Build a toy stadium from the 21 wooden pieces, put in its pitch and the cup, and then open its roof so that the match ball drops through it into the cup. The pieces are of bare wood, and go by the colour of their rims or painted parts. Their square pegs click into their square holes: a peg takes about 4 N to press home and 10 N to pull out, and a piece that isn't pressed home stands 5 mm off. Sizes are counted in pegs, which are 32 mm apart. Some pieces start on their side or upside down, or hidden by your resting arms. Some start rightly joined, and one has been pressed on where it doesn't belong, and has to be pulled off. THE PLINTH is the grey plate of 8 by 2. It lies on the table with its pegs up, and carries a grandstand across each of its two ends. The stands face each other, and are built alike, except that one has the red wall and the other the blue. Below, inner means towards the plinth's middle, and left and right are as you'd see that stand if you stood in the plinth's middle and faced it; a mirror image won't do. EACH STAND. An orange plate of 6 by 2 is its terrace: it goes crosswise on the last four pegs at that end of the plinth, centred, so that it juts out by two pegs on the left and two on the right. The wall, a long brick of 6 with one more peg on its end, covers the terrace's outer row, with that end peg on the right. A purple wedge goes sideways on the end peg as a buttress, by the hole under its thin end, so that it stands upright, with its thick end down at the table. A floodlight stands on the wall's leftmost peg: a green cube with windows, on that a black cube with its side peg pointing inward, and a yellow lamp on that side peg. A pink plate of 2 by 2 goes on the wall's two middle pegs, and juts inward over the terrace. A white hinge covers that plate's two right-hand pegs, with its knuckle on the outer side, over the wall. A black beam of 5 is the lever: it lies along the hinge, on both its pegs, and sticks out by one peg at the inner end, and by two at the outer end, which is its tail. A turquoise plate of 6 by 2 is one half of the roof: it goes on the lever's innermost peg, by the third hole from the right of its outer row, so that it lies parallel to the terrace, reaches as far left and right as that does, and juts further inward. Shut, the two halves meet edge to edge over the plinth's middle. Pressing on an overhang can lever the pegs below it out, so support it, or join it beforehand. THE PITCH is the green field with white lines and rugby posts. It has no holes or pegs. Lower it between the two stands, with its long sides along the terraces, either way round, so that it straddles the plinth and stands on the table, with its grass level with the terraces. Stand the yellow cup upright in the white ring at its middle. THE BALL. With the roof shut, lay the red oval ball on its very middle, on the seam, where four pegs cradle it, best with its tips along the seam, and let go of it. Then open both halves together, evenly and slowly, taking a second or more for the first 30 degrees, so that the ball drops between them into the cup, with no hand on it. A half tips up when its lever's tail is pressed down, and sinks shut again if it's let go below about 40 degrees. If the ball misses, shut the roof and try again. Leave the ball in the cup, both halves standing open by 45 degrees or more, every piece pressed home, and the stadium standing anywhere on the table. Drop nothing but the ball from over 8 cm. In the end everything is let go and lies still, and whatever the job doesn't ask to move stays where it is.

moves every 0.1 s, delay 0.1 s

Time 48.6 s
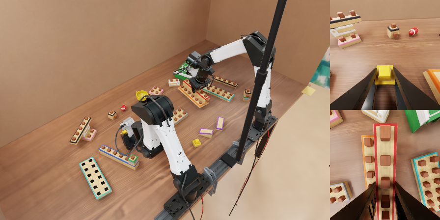C544 R541714504486596524582498557032 L448726438436542564572502570031

L500502500
L501502500
L501502500
L500502500
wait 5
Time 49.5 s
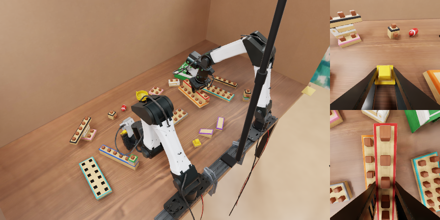C544 R541714504486596524582498557032 L448726438436542564571501570031

hold
hold
hold
hold
L501501499500500500523
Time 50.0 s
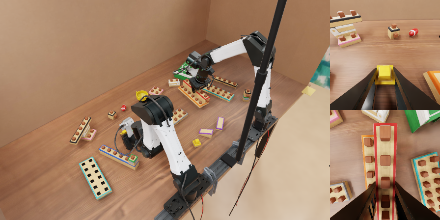C544 R541714504486596524582498557032 L448726438436542564571500570031

L500501499500500500523
L500502498499500500515
L500502498
L500502497
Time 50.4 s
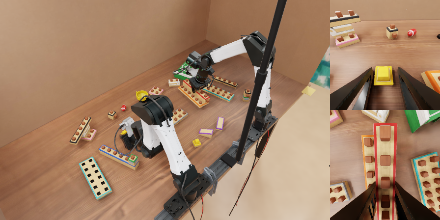C544 R541714504486596524582498557032 L448726439437542566572500569052

L500501497
L500502497
L500501498
L511491489500499501500
L523481480
L528464483501501499500
L527451495503502498500
L529434531509505492500
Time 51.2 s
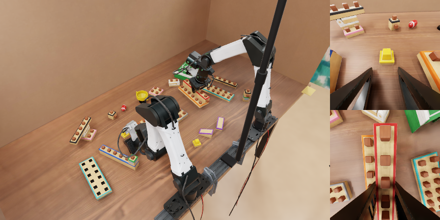C544 R541714504486596524582498557032 L455726430439551561571501570052

L533423559514507486500
L543426571515506480500
L551430570515503476500
L564444558510501473507
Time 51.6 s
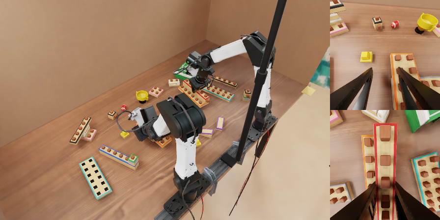C544 R541714504486596524582498557032 L469715440455567560574490567052

L569450550507499471507
L573457541503496472500
L577464536499494472500
L579468527496492474500
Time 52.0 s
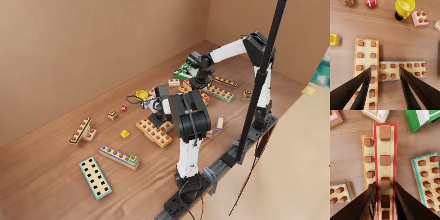C544 R541714504486596524582498557032 L492709448478584550568477569058

L581472520493490475500
L581474511491488479500
L581475507490486481500
L580481499487484485500
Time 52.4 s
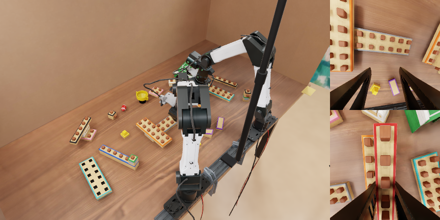C544 R541714504486596524582498557032 L518706447495596528558480579058

L579487493486483488500
L570499491488484492500
L561509491490485495500
L539519496495487497500
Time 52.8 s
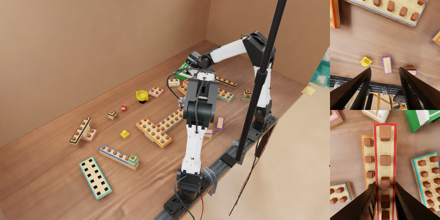C544 R541714504486596524582498557032 L540707440499600504547497588058

L522526502500490498500
L512515505503494497500
L508506503502497498500
L509497506504499497500
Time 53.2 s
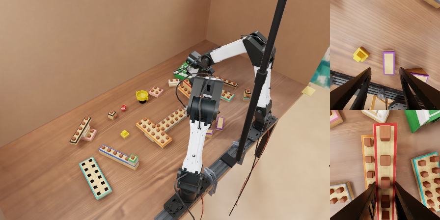C544 R541714504486596524582498557032 L546715437498600497539504592058

L510495508505499497500
L510495508505500497500
L510495507504500497500
L508495505503500497500
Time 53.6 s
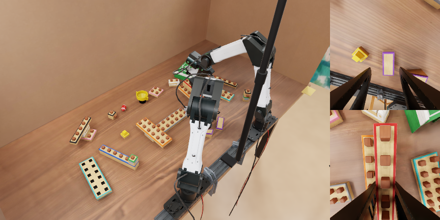C544 R541714504486596524582498557032 L546715438498600497537503593058

L506496504503500498500
L505496504503501498500
L503496502
L502496501
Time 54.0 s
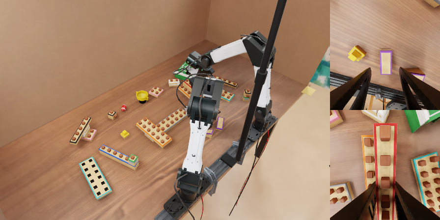C544 R541714504486596524582498557032 L547715439500600499537501593058

L501496501
L501496501
L500496501
L500497501
hold
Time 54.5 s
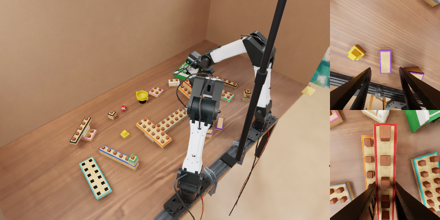C544 R541714504486596524582498557031 L547714439500600500537500593058

hold
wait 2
L499509500
L498518501500500501500
L497525498
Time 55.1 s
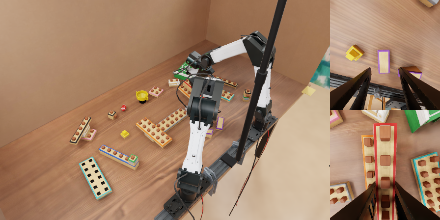C544 R541714504486596524582498557031 L548715440501600502537498593058

L496530496497500502500
L496531495496500503500
L496531494495500503500
L495527493495500503500
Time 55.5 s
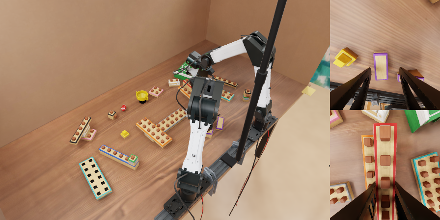C544 R541714504486596524582498557031 L548720441502600505537495593058

L495522493495500503500
L496518494495500503500
L496515495496500503500
L496514495496500503500
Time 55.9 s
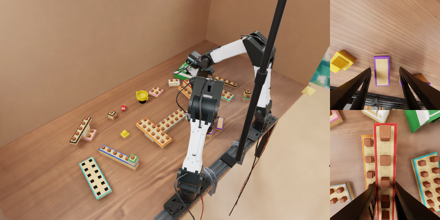C544 R541714504486596524582498557031 L548723441502600504537496593058

L496514495496500503500
L496514495496500503500
L496511495497500503500
L497506497
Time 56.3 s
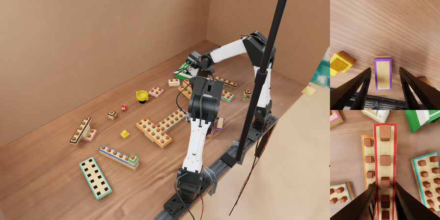C544 R541714504486596524582498557031 L548725440501600501537498593058

L498502500
hold
hold
hold
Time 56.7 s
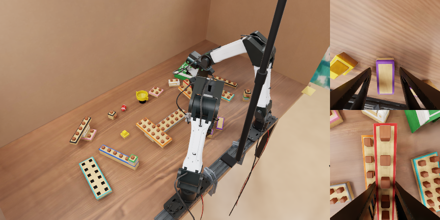C544 R541714504486596524582498557031 L547726439499600501537500593058

hold
hold
L500499500500500499460
L500499501500500499460
L500499500500500499481
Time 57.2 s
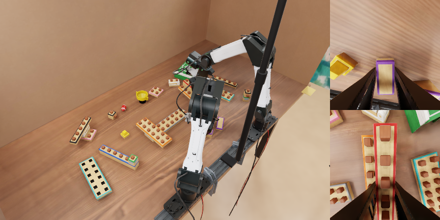C544 R541714504486596524582498557031 L547726439499600501537500593034

L501500500500500499488
L501500500500500499488
L501500500500500500488
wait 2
L502476505503500499490
L503452510506500498490
R489501489495500501490 L500429509509501497490
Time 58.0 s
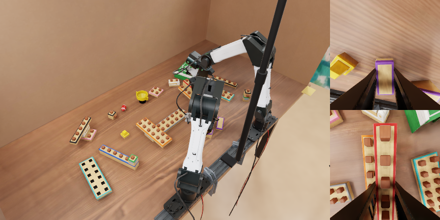C544 R541714504486596524582498557031 L547726438498600499537502593031

R479502477491501502490 L498412510513502496490
R466499464485503504490 L493407501514505496490
R458500455480504505490 L489410495514507497490
R456495447476507506490 L483413490516509498490
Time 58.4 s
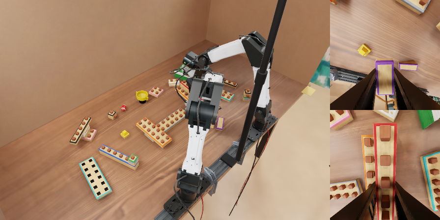C544 R535712498485597516583504556031 L546702436500600505541496591031

R456490443474509506490 L480413487518512498490
R457485438472510504490 L477415481519515500490
R459483435471511502490 L475417478521518502490
R464481433471511500490 L472421472522521505490
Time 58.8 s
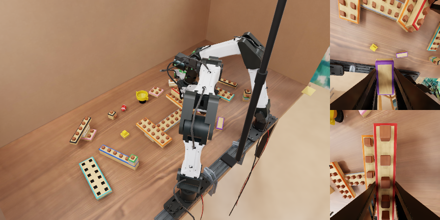C544 R521707481480598495585520548031 L540677430504598518551483584031

R468480431470511498490 L470424467523523508490
R473478430470511495490 L467428462525526513490
R476477429470511493490 L466431458526528517490
R481476428470511490490 L466439454526530524490
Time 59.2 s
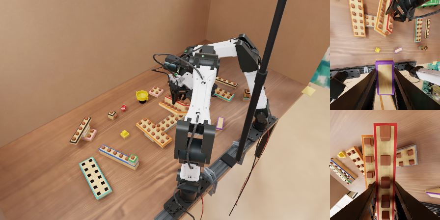C544 R512699460480594471589529534031 L531655417505592538569470565031

R484474428471510488490 L466445452526531529490
R489475434473509487490 L467462456522531535490
R491476440475508487490 L468476461517529539490
R495473451478508490490 L472501480507527542490
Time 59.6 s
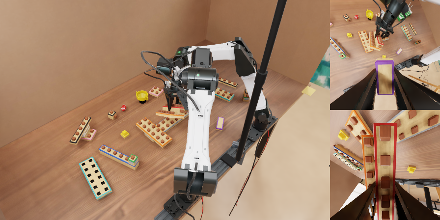C544 R508691442486587453594527522031 L522641404499581559589474537031

R497470460481507493490 L475521499498524543490
R499478473486505495490 L482541518489517535490
R499486483490503496490 L488549525484510526490
R500492489493501497490 L489544524488504516490
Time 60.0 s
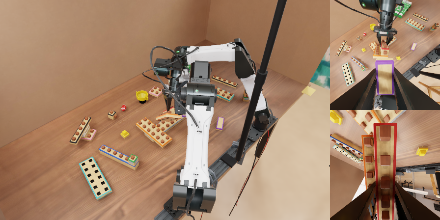C544 R506683430488579440597522511031 L515647403485576563599512510031

R500494491495500498490 L488536523494501509490
R500497492495500499490 L490518511499501505490
R501498492495500499490 L493506501
R501499493496499499490 L497498498
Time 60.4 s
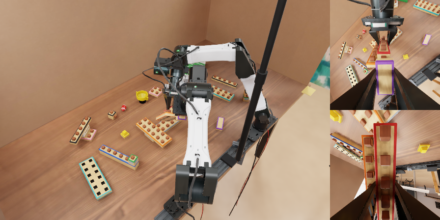C544 R506681429488578438597522509031 L513660410479581555597522505031

R501500495497499499490 L498497498
R501501497 L498497498
R499502499 L498497498
R499503500 L498498498
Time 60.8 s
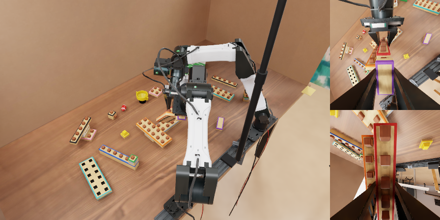C544 R506680428489576436597522509031 L513659410479580555597523504031

R499503501 L498499499
hold
hold
hold
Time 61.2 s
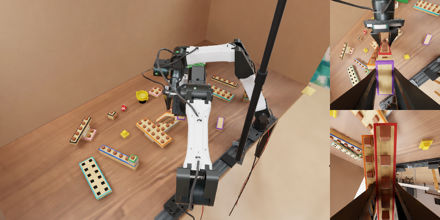C544 R506681428489576436597521509031 L512659410478580556597523505031

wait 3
L500501501
L499501502
L499502502
L500502501
L501502501
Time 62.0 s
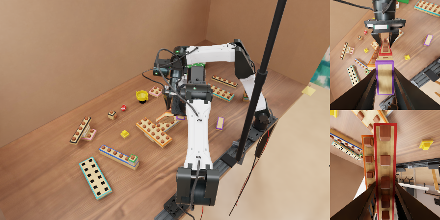C544 R506681428489576436597522509031 L511659410478579557597523506031

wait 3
L500502502499500500490
L499503503498499501490
L499504503
L498504504497498501490
L498504503
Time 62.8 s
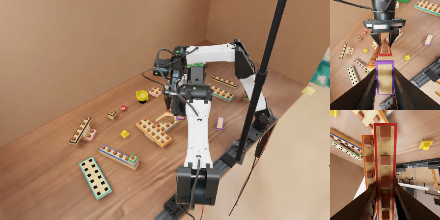C544 R506681428489576436597522509031 L512660411478580556597523505031

L499502502
hold
hold
hold
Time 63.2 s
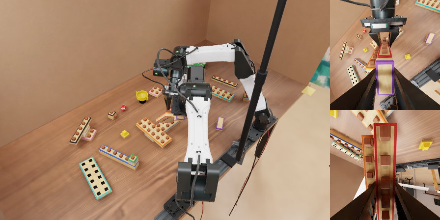C544 R506681428489576436597521509031 L511661412477581554597524505031

hold
hold
L498498500
L498498500
L498498500
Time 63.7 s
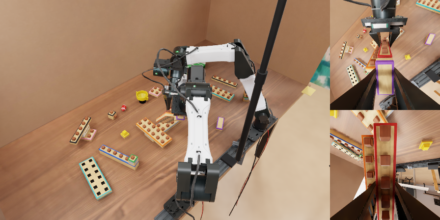C544 R506681428489576436597521509031 L511661412477581554597523506031

L498498499
L498498499
L498498500
L499498500
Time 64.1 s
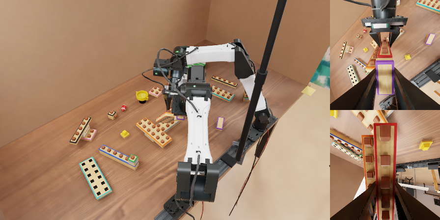C544 R506681428489576436597521509031 L511661412477581554597524506031

hold
L499498500
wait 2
L500502501502501500490
L499505502503501500490
R503490492496499501490 L498512503500501501490
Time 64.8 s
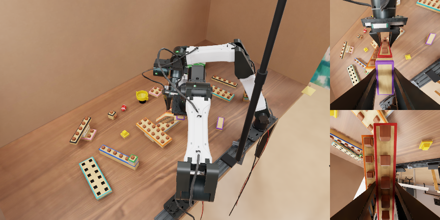C544 R506681428489576436597521509031 L511661412476581554597524506031

R505480484492498501490 L498519503496500501490
R508472477488497502490 L498522501493500502490
R509462469484496503490 L498524499491499502490
R508459466483496504490 L498525498489499503490
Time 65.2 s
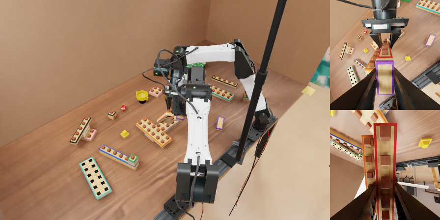C544 R507680427491575434598520508031 L511661412476580556597524507031

R508456464482495506490 L497527498488498503490
R507455464481496506490 L496526498490499502490
R507455464481496505490 L496526498491500501490
R507456464481496505490 L496527498493502500490
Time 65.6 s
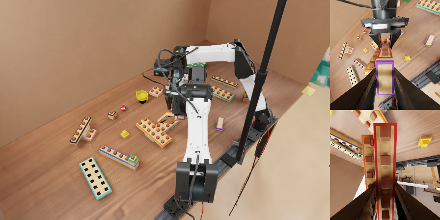C544 R507680427491575434598519509031 L512662412477580555597524507031

R507456464481496506490 L496527498495503500490
R506455464481496506490 L495526497492501501490
R506454463480496506490 L495524497489500503490
R503467474486497505490 L496518499492499503490
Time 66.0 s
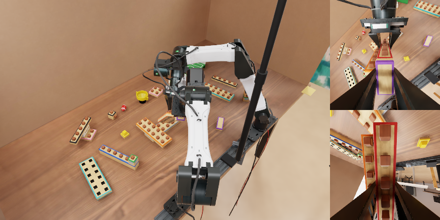C544 R508680427492575435598519509031 L512662412479579557598521506031

R498480485491498505490 L496513500495499504490
R495492495497500504490 L496507500498499504490
R492504505502501503490 L496500500500499503490
R493505504502501503490 L497501500
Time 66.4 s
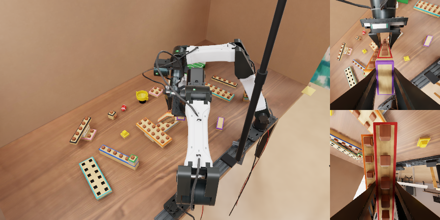C544 R507680427491575435598519509031 L512662412478579557597522506031

R496504504 L498501500
R498505503 L498501500
R498505504 L499502500
R499505504
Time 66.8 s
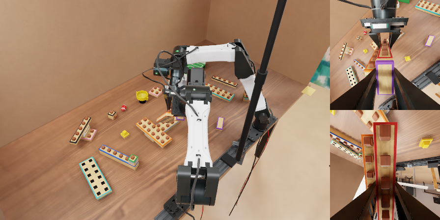C544 R507680427490575435597521509031 L511662412477579557597523507031

R499505504
R500505504
R500505504
R501505504 L500502500
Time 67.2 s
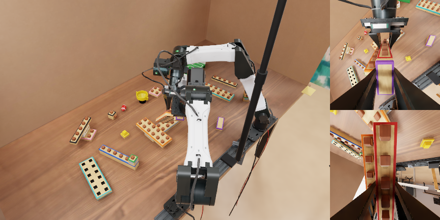C544 R506680427489575435597522509031 L511662412476579557597524507031

R502505503 L501502500
R502505503 L501502501
R502504504 L501502501
R501503504
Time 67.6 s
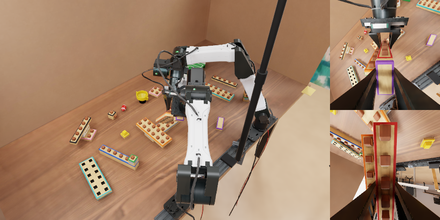C544 R506680427489575434597522509031 L511662412476579556597525507031

R501502503
R501502503
R501501502
hold
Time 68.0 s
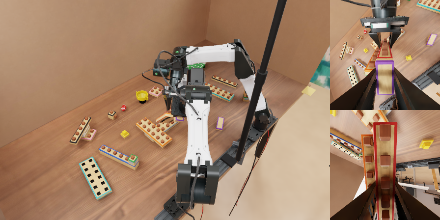C544 R506681427490575435597521509031 L511663412476580555597525507031

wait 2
L500499500500501500519
L500500500500501500519
L501500500500501500513
R498494496497499501490
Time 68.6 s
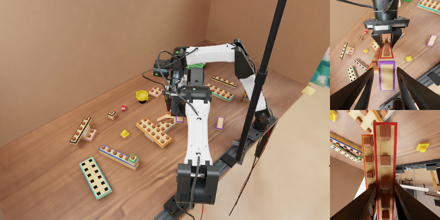C544 R507682429491578438598519510031 L511662413476579556597525507048

R498494496496499501490
R497494496496500502490
R497494496496499502490
R497495497497499502490
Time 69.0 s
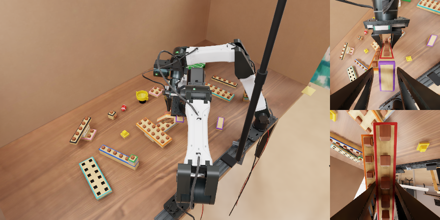C544 R507682428490577437598520509031 L511662413476579556597525507049

R497496498 L505489490
R498498499 L508477481
L507453485503500495500
L503436494508498490500
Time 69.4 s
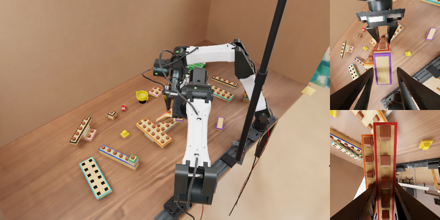C544 R506681428490576436597521509031 L512660408477582552597526503049

R503511512507498502490 L495428509512500486500
R507521523513496504490 L489430520513503484500
R513530535522492506490 L477438528513505487500
R516532546528490509490 L471445531514507489500
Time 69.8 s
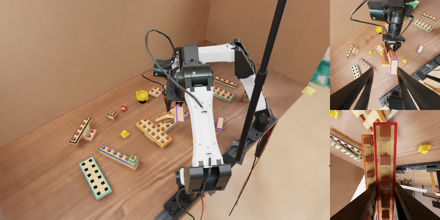C544 R507684430490579439596523513031 L506636410480576562598514514049

R519529556535486511490 L459464530511504491500
R521527561539483512490 L451477529509501491500
R524527566542480509490 L444498525504497490500
R527528569544480505490 L441509520503493489500
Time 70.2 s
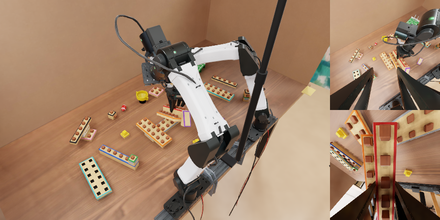C544 R510693444485591463590529533032 L487627419483573566597503523049

R531528571545480501490 L442528512498489487510
R534526572545480498490 L443542506495486485510
R534527565541483495490 L447552501492484485505
R533529558536485494490 L450560497490482483500
